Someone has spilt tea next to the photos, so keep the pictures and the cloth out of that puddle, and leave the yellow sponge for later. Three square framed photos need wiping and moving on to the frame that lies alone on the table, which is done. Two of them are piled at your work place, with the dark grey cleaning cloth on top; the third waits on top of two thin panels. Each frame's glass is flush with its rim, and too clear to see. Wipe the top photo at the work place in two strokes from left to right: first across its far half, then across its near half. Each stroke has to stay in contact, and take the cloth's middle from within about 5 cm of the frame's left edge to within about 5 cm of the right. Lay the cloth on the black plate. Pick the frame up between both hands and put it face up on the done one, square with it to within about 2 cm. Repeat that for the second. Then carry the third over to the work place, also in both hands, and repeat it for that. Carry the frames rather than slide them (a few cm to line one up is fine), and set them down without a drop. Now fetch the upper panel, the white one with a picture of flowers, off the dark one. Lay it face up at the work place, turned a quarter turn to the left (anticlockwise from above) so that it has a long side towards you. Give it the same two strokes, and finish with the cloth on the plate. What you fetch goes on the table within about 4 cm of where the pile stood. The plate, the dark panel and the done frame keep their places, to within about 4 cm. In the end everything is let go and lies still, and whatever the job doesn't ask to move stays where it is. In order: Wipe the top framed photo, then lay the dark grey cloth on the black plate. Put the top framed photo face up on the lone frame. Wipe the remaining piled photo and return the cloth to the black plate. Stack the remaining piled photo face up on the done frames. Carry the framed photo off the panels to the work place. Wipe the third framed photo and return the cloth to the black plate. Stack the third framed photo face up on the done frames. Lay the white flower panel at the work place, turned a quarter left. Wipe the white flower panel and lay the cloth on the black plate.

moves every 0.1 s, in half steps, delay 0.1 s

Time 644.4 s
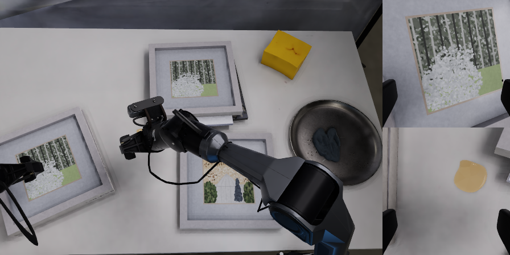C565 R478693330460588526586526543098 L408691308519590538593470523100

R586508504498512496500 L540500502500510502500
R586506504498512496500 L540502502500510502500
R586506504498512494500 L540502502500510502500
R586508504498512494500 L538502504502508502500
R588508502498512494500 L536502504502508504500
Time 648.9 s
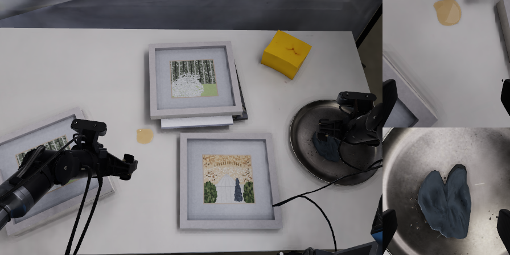C565 R604697338503595530599500489098 L462689315530589534594478476100

R494516496 L506502508
R494514498 L506502508
R496508500 L504500506
R498504500
hold
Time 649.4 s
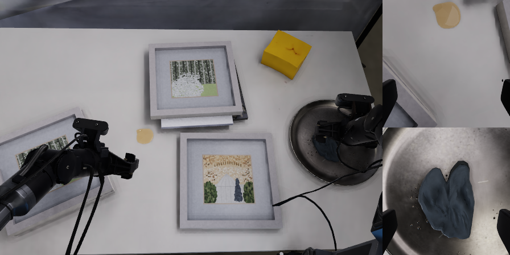C565 R603699338502596529599501489098 L462689316530589535594478475100

hold
hold
R499518512494502500500
R497536522488502499500
R499548524490500500500
R499548520492498498500
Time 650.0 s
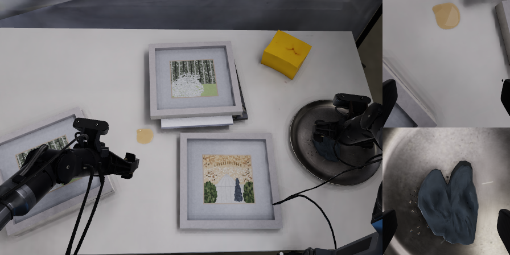C565 R603704339501597525599503486098 L462689316530589535594478475100

R501542514
R503536512
R504520510502496498463
R502508506500496498463
R500502502500496498477
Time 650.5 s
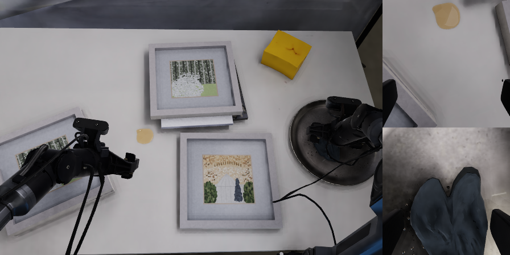C565 R603712341501598522599502486079 L462689316530589535594478475100

R498500500500498498489
R498500500500498498489
R498500500500498498489
hold
hold
R496462500
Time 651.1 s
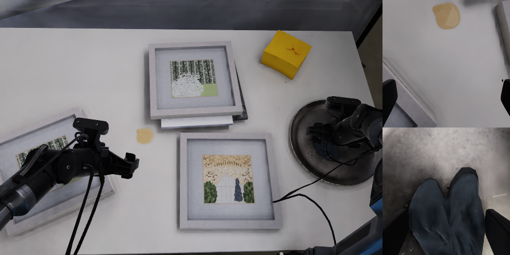C565 R603712341502597522599501487073 L462689316530589535594478475100

R494424498
R486420495
R478432499
R454460496500498500490
R434476493
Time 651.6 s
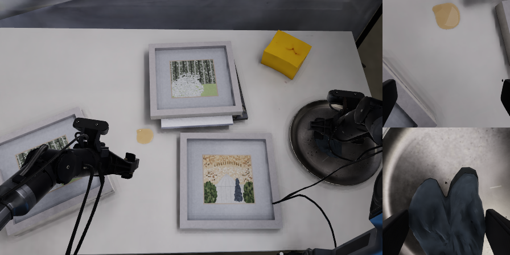C565 R600702340502598522599501488073 L462689316530589535594478475100

R422486488500496502490
R419492486
R419492486
R416492488502498500490
R420490490
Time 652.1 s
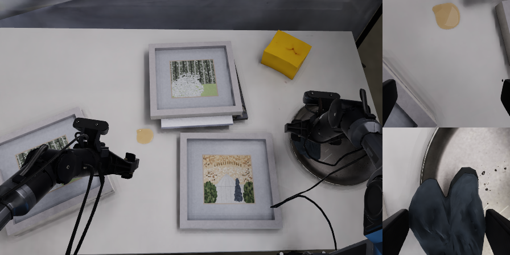C565 R583701338500598521600502491073 L462689316530589535594478475100

R420492492
R420492494504500500490
R420492494504498500490
R418490494
R418490492502498500490
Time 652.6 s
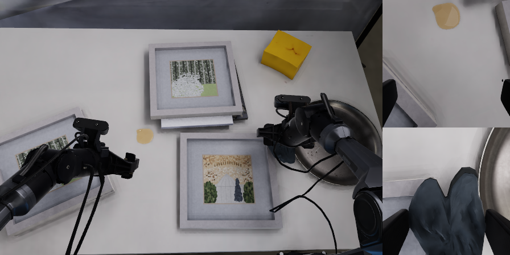C565 R565701335500598521600501493073 L462689316530589535594478475100

R420492492
R420492492502500502490
R418494492500500500490
R420494492500498500490
R420496492
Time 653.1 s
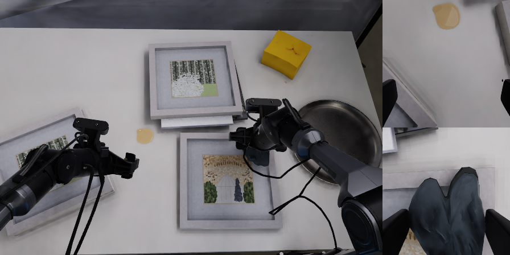C565 R547701333499598522600502496073 L462689316530589535594478475100

R420496492
R420496492500500500490
R420496492500498500490
R418496492
R420496490
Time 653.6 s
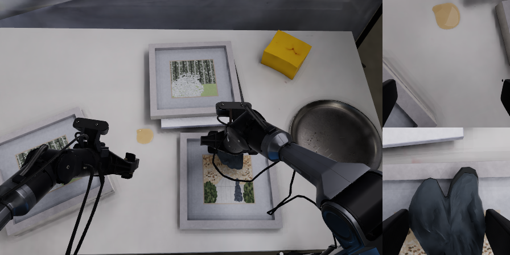C565 R530701330498597522600502498073 L462689316530589535594478475100

R422494490498500498490
R430494493498498498490
R442494495
R454496496
R466496496
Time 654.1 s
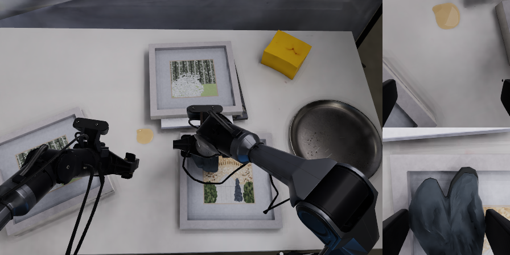C565 R514702328498598522600502501073 L462689316530589535594478475100

R474494499
R478494499
R482492501500500498490
R484494501
R486494501
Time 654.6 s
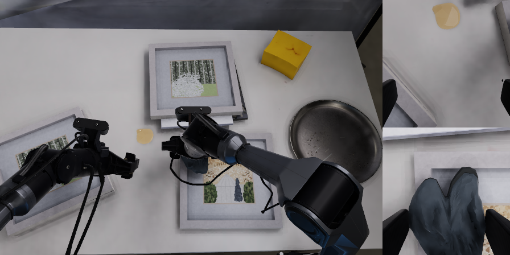C565 R508702327497598522600503501073 L462689316530589535594478475100

R484494499
R484492499
R490492502
R498492504
R502492504
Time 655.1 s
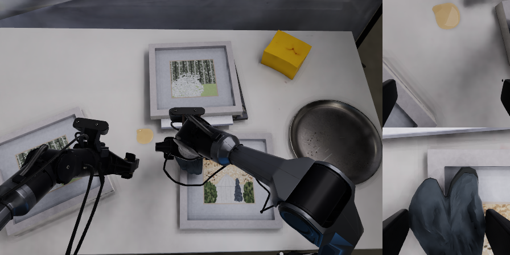C565 R504702327497598522600503501073 L462689316530589535594478475100

R502494504
R502494504
R502492504
R502494502
R502496500
hold
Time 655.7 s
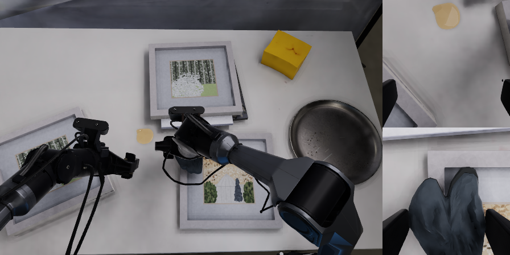C565 R504702327498598522600502501073 L462689316530589535594478475100

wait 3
R500518502
R500538502
R508550500
R514556499
R540540500
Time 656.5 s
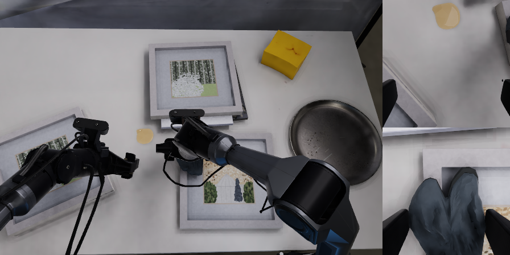C565 R505706327499598522600501501073 L462689316530589535594478475100

R568528501
R594528501
R610532497496498494490
R612532493494498492490
R615534490492496492490
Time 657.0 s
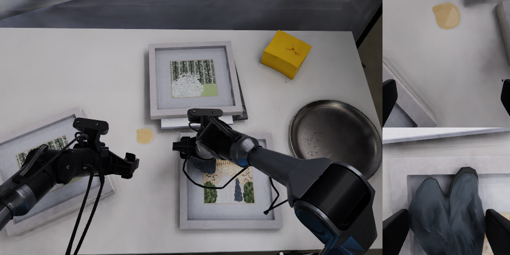C565 R516706329494596526600506499073 L462689316530589535594478475100

R615534486492496490490
R613534483492498490490
R611532481490498492490
R611530481490498492490
R607530481490498494490
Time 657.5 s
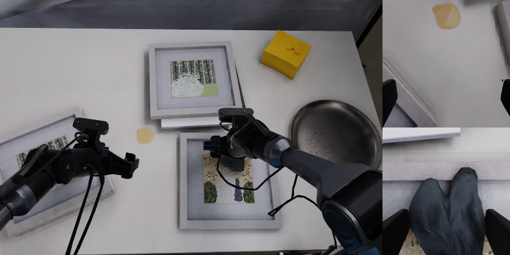C565 R535706331496596527600504501073 L462689316530589535594478475100

R603528479490500496490
R603528477490500496490
R599524475490500496490
R595520475490500496490
R559492471490500498490
